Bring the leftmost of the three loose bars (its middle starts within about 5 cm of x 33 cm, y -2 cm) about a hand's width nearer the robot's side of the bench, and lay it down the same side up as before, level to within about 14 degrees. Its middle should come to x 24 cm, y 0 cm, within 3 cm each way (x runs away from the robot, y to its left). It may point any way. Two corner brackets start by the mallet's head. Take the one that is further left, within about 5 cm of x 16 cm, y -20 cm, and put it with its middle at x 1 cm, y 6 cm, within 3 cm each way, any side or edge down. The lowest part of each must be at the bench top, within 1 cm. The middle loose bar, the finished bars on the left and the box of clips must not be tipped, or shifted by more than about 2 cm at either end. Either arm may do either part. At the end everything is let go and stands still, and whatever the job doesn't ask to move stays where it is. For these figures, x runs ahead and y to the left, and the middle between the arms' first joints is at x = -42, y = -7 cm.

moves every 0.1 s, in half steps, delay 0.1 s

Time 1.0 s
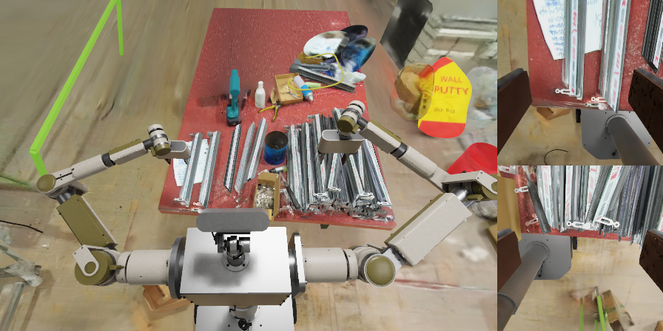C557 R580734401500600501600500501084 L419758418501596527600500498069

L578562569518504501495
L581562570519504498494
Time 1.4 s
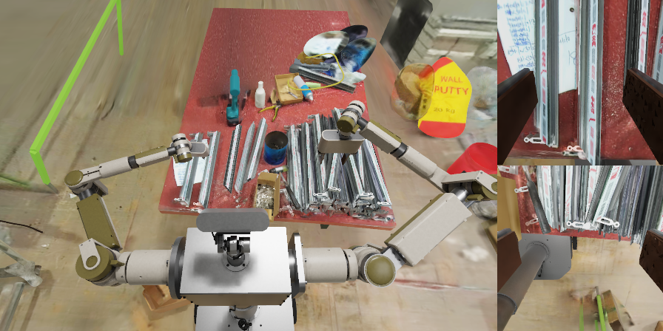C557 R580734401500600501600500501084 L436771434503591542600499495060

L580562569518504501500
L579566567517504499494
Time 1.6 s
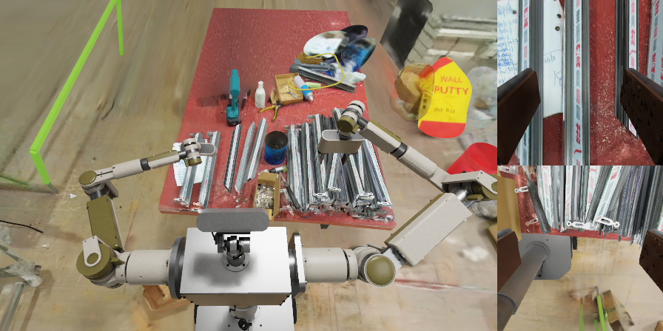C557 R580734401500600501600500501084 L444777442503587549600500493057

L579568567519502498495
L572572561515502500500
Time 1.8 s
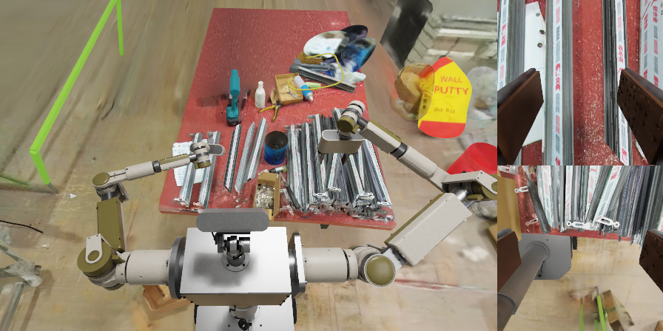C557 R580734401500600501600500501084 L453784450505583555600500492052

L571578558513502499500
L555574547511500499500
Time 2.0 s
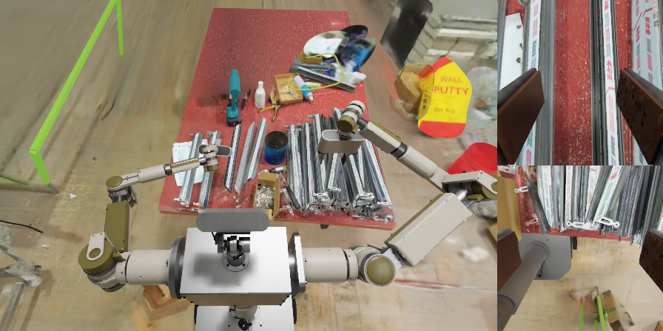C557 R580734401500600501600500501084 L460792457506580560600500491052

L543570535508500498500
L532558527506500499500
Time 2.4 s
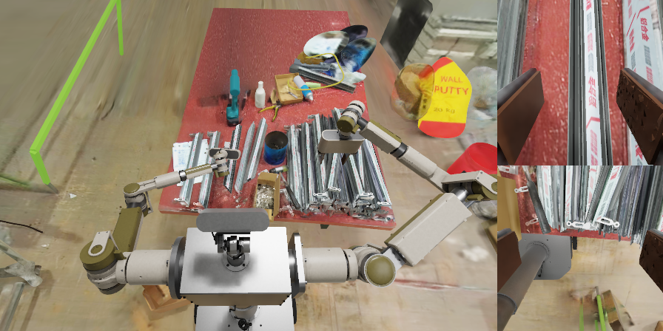C557 R580734401500600501600500501084 L468805464506577563600500490052

L510518508
L504508505
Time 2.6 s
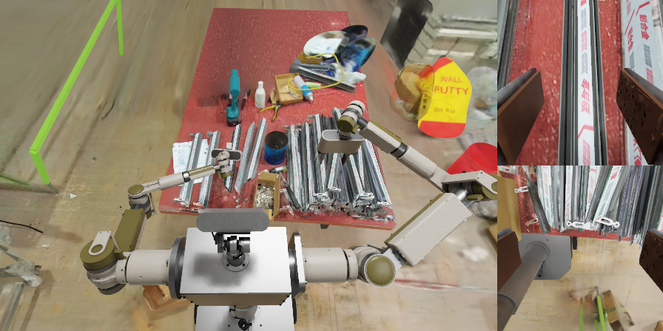C557 R580734401500600501600500501084 L469807464506577564600500490052

hold
hold
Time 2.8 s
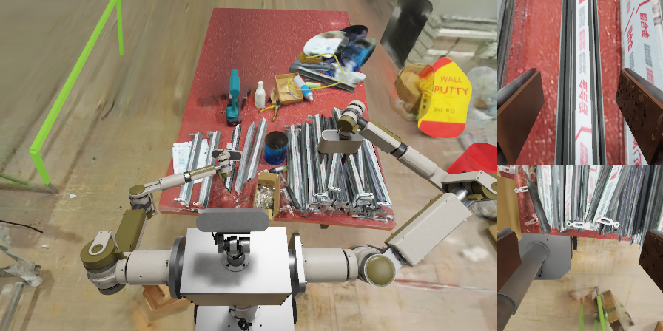C557 R580734401500600501600500501084 L469807464506577564600500490052

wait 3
L500506504
L502514508
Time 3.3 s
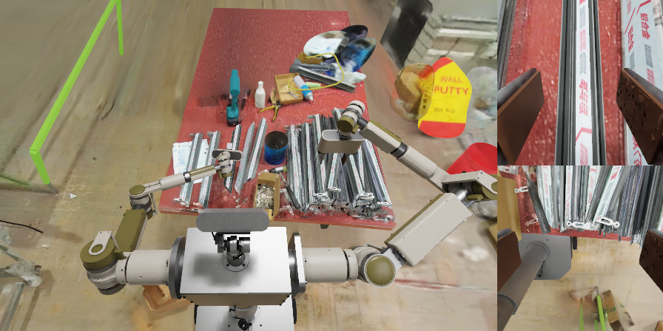C557 R580734401500600501600500501084 L469808465506577564600500491052

L507526515500500500495
L509536520500500500495
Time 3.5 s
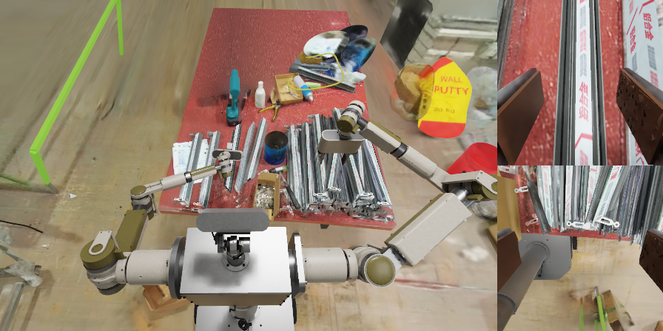C557 R580734401500600501600500501084 L470810467506577564600500491048

L507536515
L504534509
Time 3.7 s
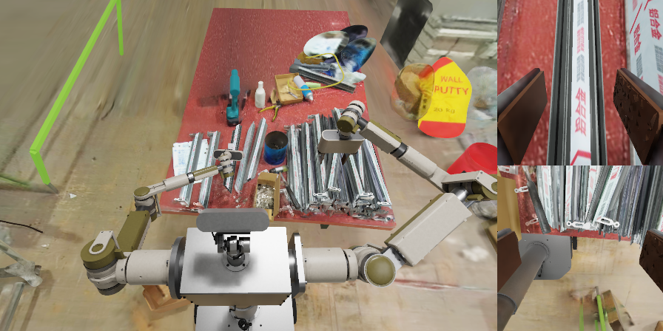C557 R580734401500600501600500501084 L470814469506577564600499491047

L501526506
L502518504
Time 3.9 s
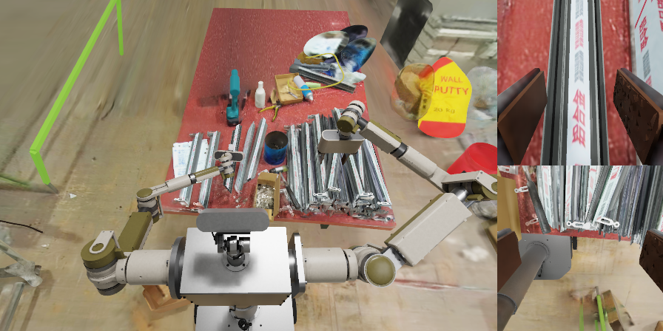C557 R580734401500600501600500501084 L470817469506577564600499491047

L501508502500500500460
L500502500500500500460
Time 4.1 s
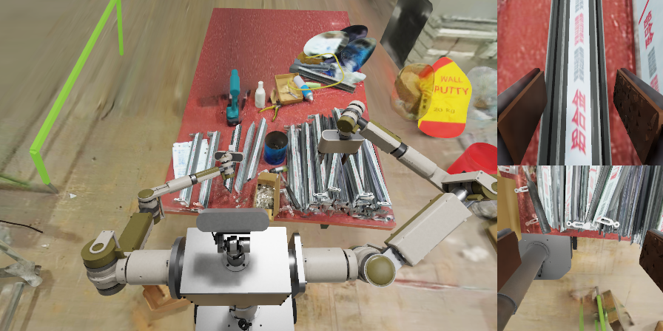C557 R580734401500600501600500501084 L471818470506577564600499491025

L500500500500500500474
L500500500500500500475
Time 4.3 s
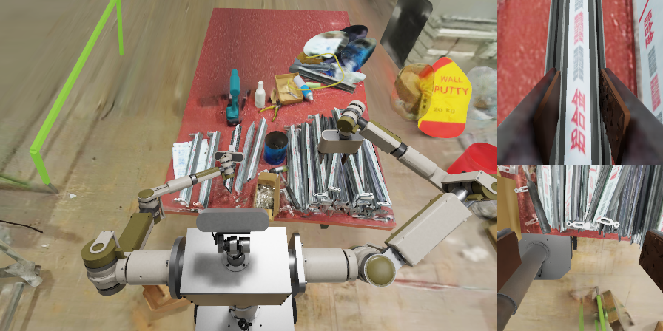C557 R580734401500600501600500501084 L471818470506577564600499491025

L500500500500500500475
hold
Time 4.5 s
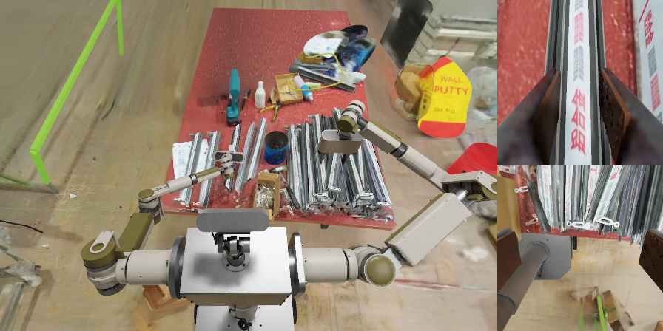C557 R580734401500600501600500501084 L471818470506577564600499491025

L500492500
L500484500
L499474498
L500462500
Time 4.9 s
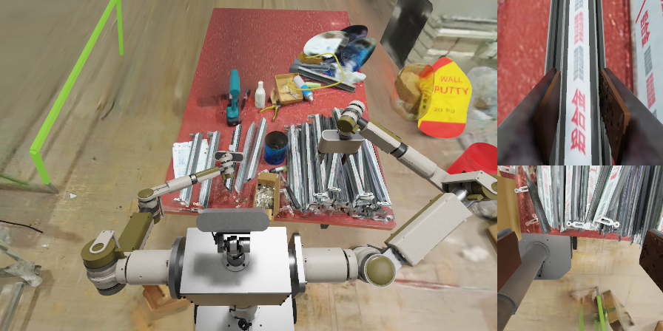C557 R580734401500600501600500501084 L471816469506577563600499492025

L499470503
L499482503
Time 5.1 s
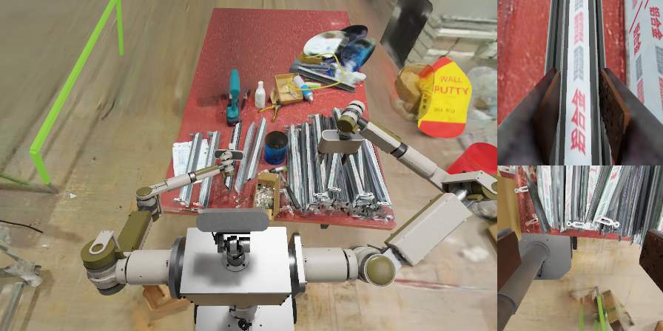C557 R580734401500600501600500501084 L471812469506577564600499492025

L500492500
hold
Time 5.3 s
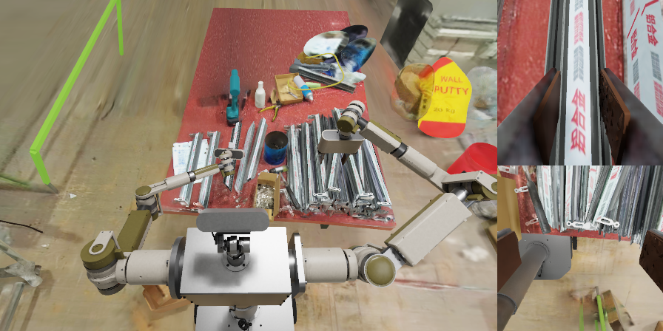C557 R580734401500600501600500501084 L471811469506577564600499492025

hold
hold
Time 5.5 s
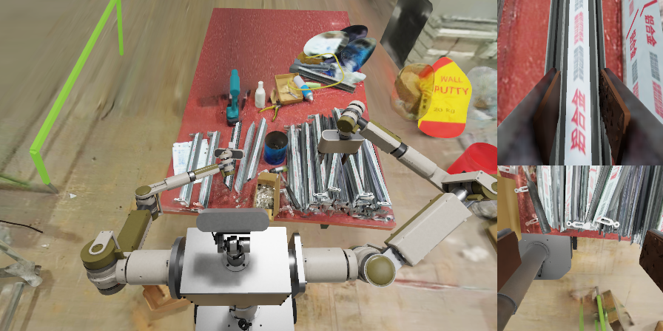C557 R580734401500600501600500501084 L471811469506577564600499492025

L497500493
L494500483500498500490
L489500461500494500490
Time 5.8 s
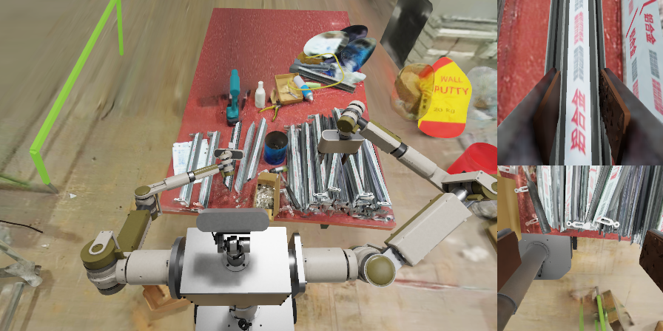C557 R580734401500600501600500501084 L470811467506577564600499492025

L485502443500492500490
L485514449500494500490
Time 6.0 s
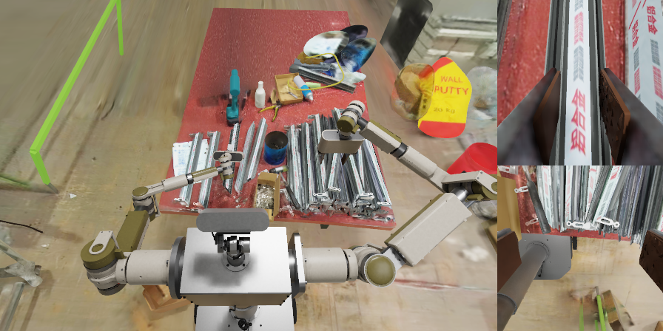C557 R580734401500600501600500501084 L469810462503577564600499495025

L487522458500496500490
L491528476
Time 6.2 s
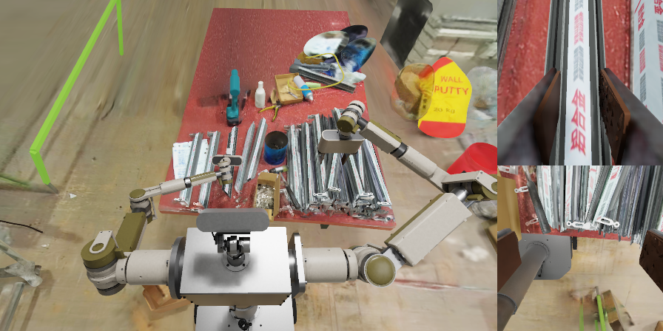C557 R580734401500600501600500501084 L467813457502577564600499497025

L497532495
L500526500
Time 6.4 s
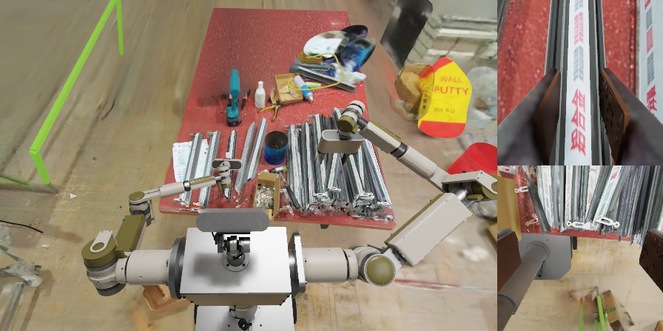C557 R580734401500600501600500501084 L467817456502577564600500497025

L497520499
L500508500
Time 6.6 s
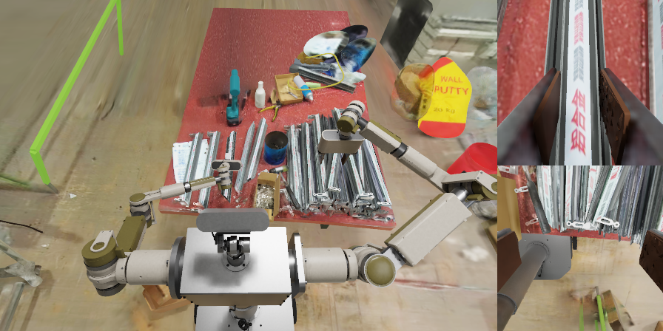C557 R580734401500600501600500501084 L466818456502577564600500497025

hold
hold
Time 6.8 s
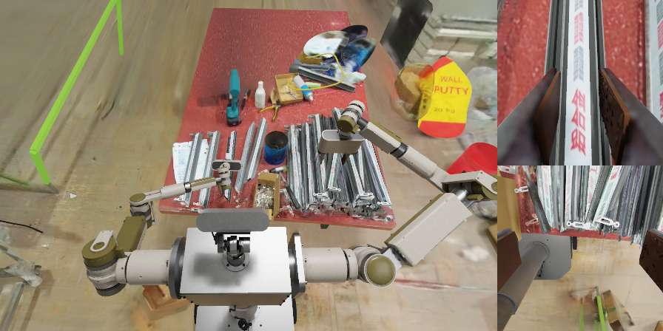C557 R580734401500600501600500501084 L467818456502577564600500497025

hold
L500500500500498500519
L500502500500500500519
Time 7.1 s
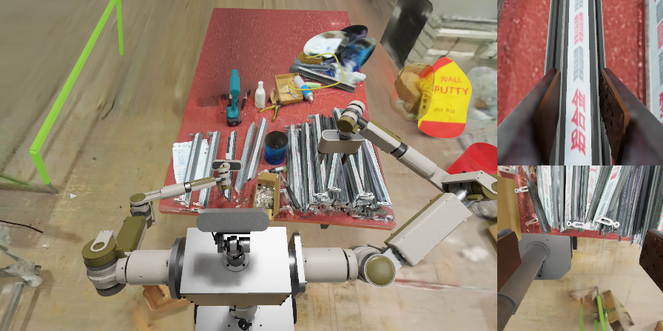C557 R580734401500600501600500501084 L467818456502577564600500497031

L502500499500500500512
hold
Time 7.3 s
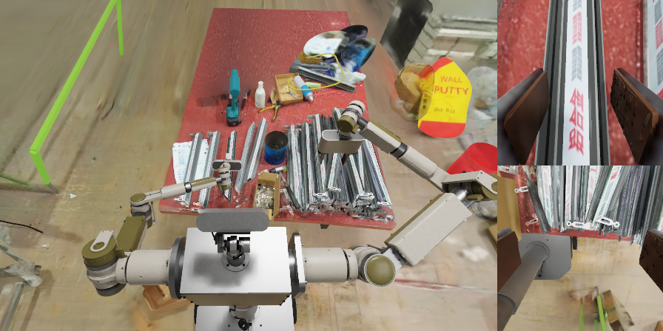C557 R580734401500600501600500501084 L467818456502577564600499497043

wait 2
L499490498
L499480498
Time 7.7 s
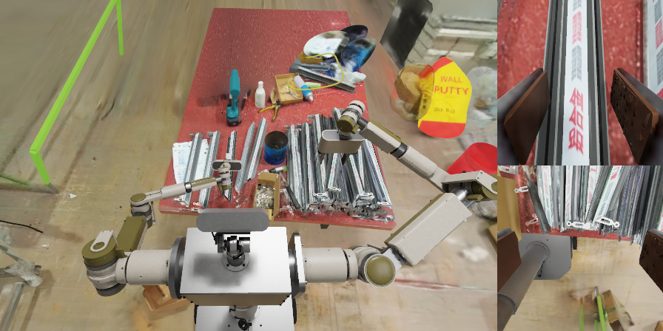C557 R580734401500600501600500501084 L467818456501577564600500498043

L505458496500504500500
L508438494502508499500
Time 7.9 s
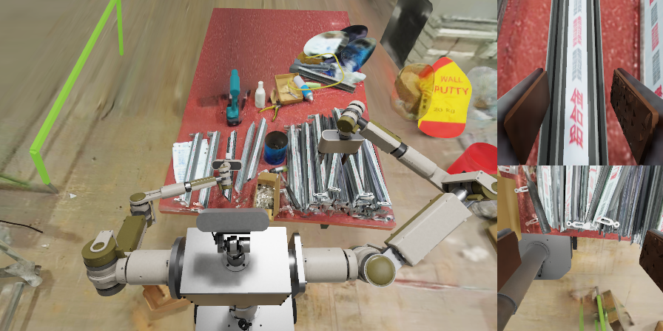C557 R580734401500600501600500501084 L468814455502577564600500497043

L528446489504532498500
L544462486504552498500
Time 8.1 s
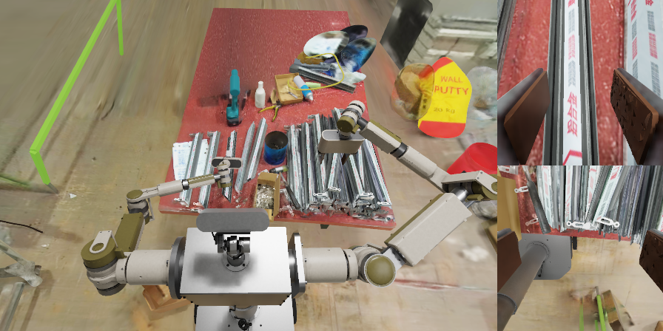C557 R580734401500600501600500501084 L471807454510576564599499485043

L546474485501558497500
L551480485501560497500
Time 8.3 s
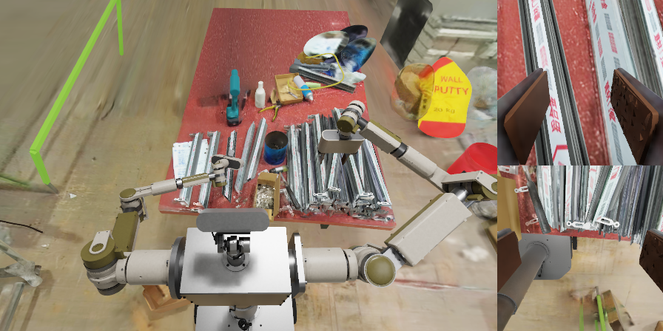C557 R580734401500600501600500501084 L477805452526575560593499462043

L546488485503556497500
L546494485503554497500
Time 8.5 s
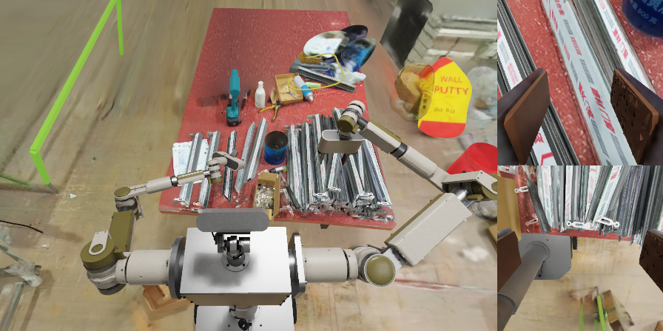C557 R580734401500600501600500501084 L483803450540574554581498442043

L542498487501548497500
L535502490501542497500
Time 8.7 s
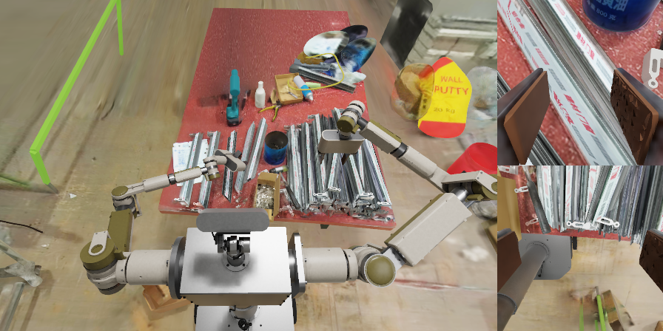C557 R580734401500600501600500501084 L488803448551574545568498426043

L533504489501538497505
L533506489501534497505
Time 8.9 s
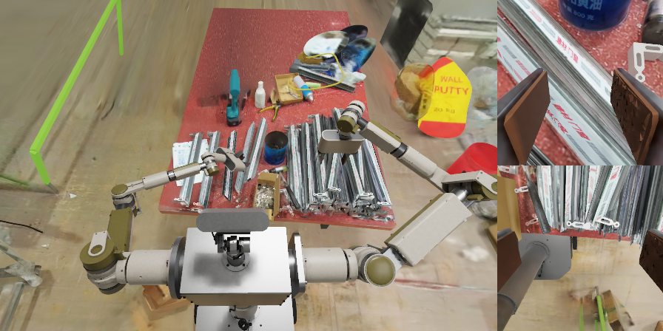C557 R580734401500600501600500501084 L492804447558573537555498417047

L532508492502532499500
L531510490501532497500
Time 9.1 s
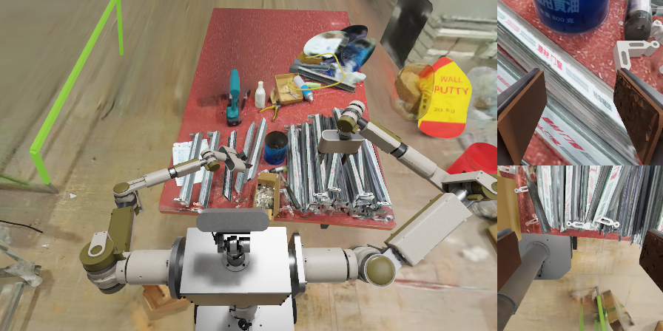C557 R580734401500600501600500501084 L495805446562572530544499410048

L533508489501532497505
L532510492501530497505
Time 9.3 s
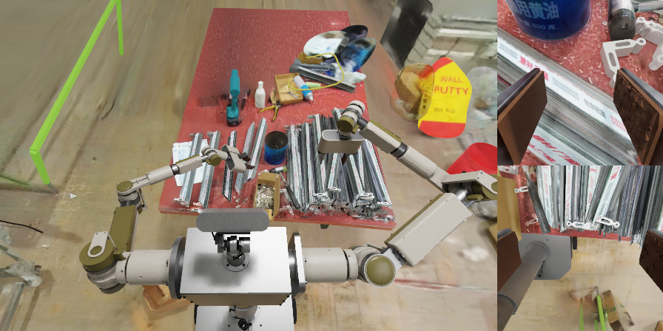C557 R580734401500600501600500501084 L498806445566572522532499405051

L530508493501528497500
L525506493500526500500
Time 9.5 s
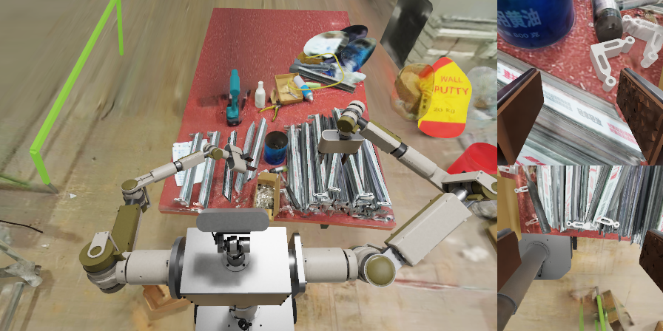C557 R580734401500600501600500501084 L501807444569571514521500402052

L522504494500520500500
L518504496501514497500
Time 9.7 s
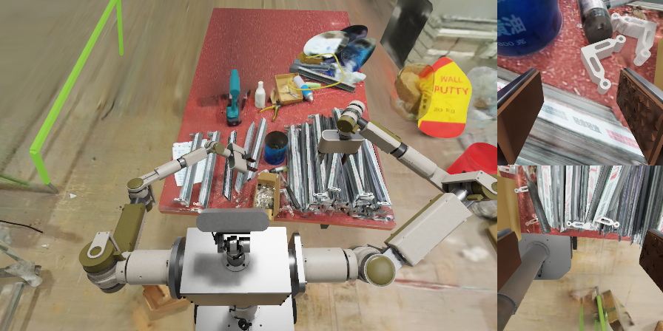C557 R580734401500600501600500501084 L503808443570571508512500401052

L512504497501510497500
L508502498500506500500
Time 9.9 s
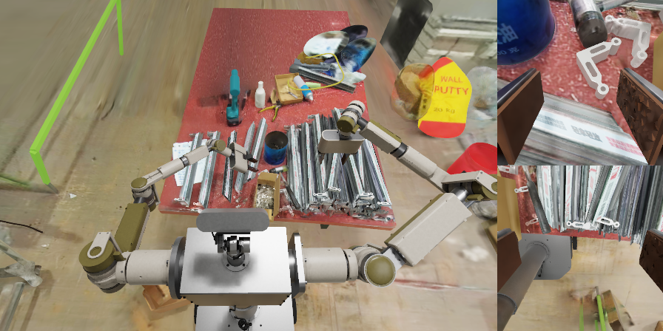C557 R580734401500600501600500501084 L505808443571570506508500400052

L504500498
hold
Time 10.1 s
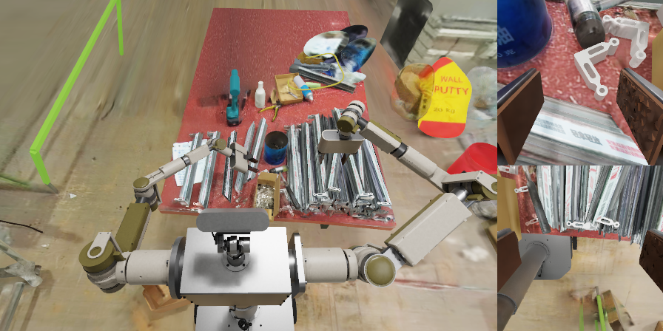C557 R580734401500600501600500501084 L505808443571571505507500400052

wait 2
L504504498500496500500
L507508497
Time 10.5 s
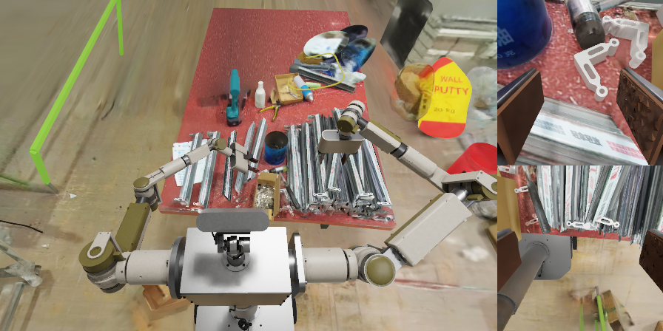C557 R580734401500600501600500501084 L506808443571571506509500400052

L512512492500490500494
L516518488500484500494
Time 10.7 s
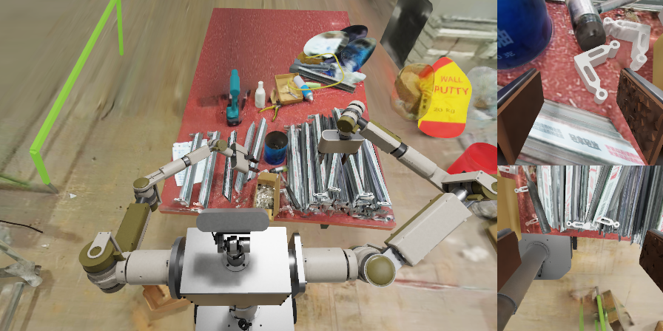C557 R580734401500600501600500501084 L507809443570571509513500401048

L517522483500488500493
L515524489500490500494
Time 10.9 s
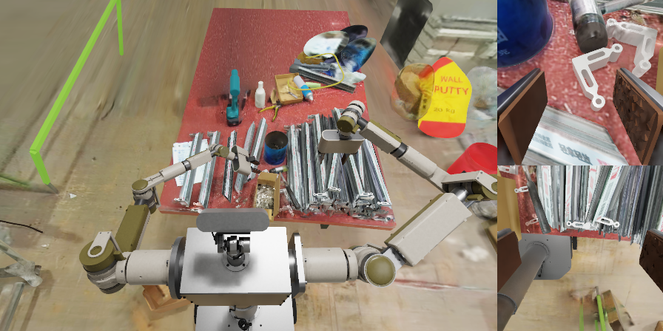C557 R580734401500600501600500501084 L509811441570571513518500402043

L513528494500494500500
L513532499
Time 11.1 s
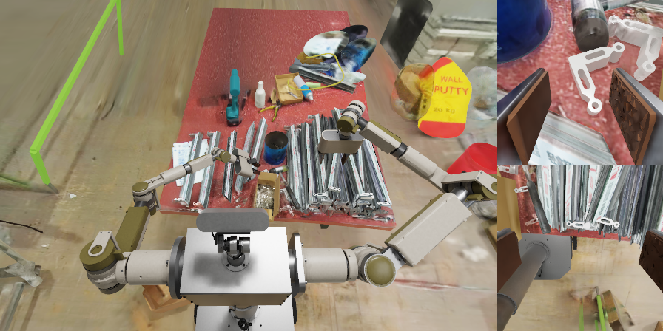C557 R580734401500600501600500501084 L510814440569571514520500402041

L511524499
L506516499
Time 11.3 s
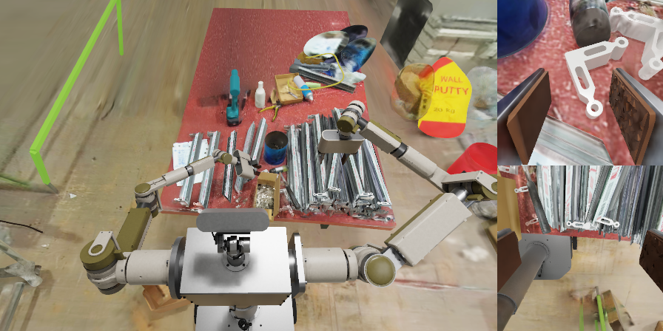C557 R580734401500600501600500501084 L511817441569571514520500402041

L504508498500498500487
L502502499500498500487
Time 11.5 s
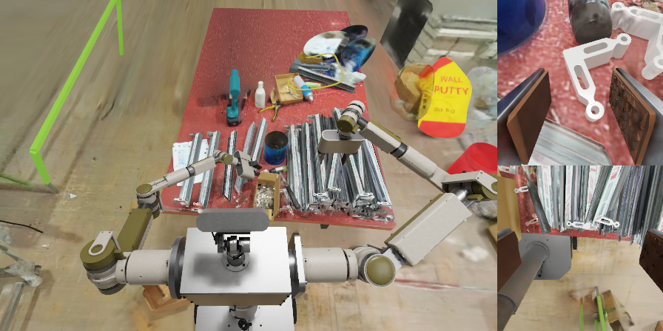C557 R580734401500600501600500501084 L511818441569571515521500402031

hold
hold
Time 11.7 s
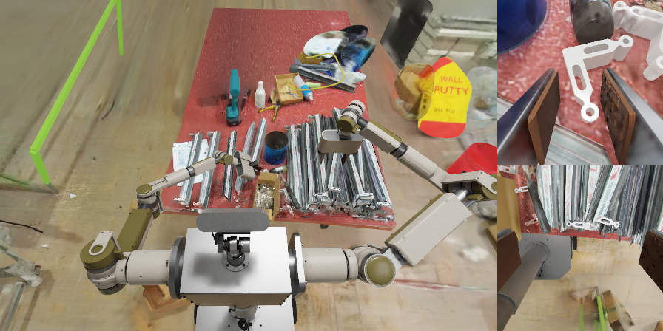C557 R580734401500600501600500501084 L511818441569571515521500402028

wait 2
L500500500500500500493
L500500500500500500493
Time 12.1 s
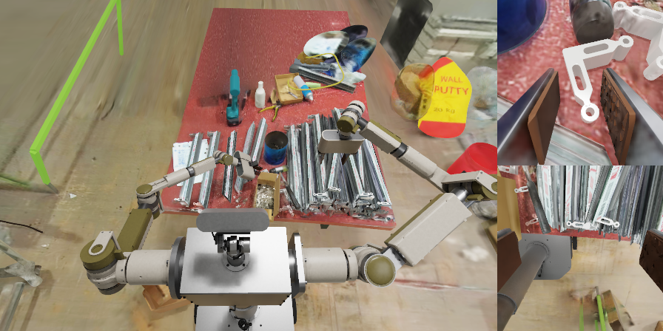C557 R580734401500600501600500501084 L511818441569571515521500402023

hold
hold
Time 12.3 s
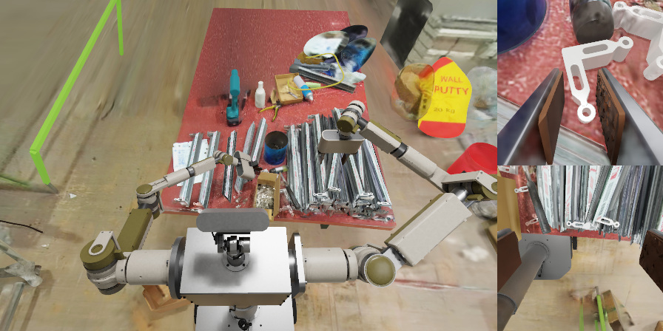C557 R580734401500600501600500501084 L511818441569571515521500402022

hold
hold
L500500500500500500493
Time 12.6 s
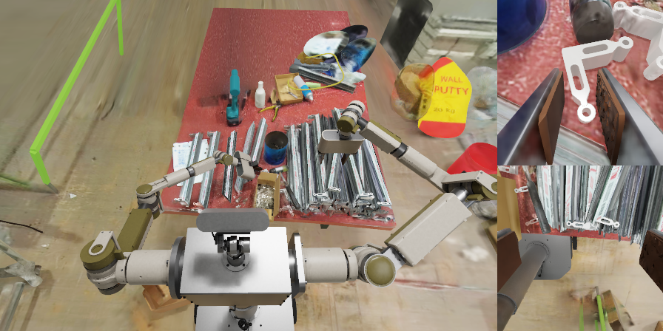C557 R580734401500600501600500501084 L511818441569571515521500402022

L500500500500500500493
hold
